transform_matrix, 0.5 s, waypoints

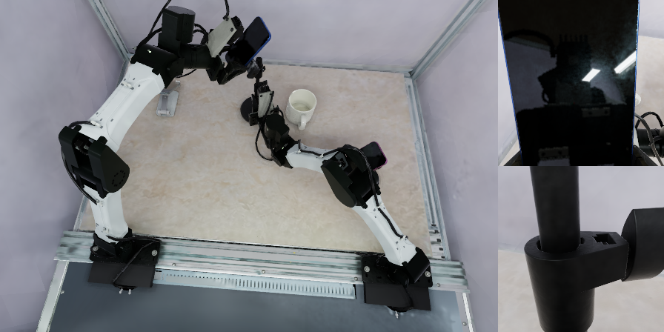R 533 46 82, 93 37 -3, 37 -93 0, 16. L 499 104 299, 45 -77 -46, -88 -46 -10, 72. Camera -39 38 883, 36 2 -93, 7 -100 1
right matrix: 0.026 0.369 0.929 0.533 0.006 -0.929 0.369 0.046 1.000 -0.004 -0.026 0.082; gripper: 0.016
left matrix: 0.136 -0.881 0.453 0.499 -0.446 -0.463 -0.766 0.104 0.885 -0.098 -0.456 0.299; gripper: 0.072

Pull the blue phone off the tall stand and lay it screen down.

right matrix: 0.025 0.366 0.930 0.533 0.008 -0.931 0.366 0.046 1.000 -0.002 -0.026 0.082; gripper: 0.000
left matrix: 0.119 -0.874 0.471 0.500 -0.431 -0.472 -0.769 0.111 0.894 -0.112 -0.433 0.313; gripper: 0.031
